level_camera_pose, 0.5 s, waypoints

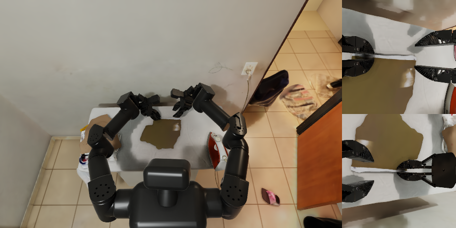R 11 1102 699, -50 87 -1, -3 0 100, 43. L -104 1150 693, 51 86 1, 3 -1 -100, 9. Camera 1178, -1 85 53, 100 1 0
R503775425450587499497500600043 L474788423551586501503499400009

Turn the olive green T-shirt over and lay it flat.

R500788424450587500498500600042 L474787423550586501503500400000
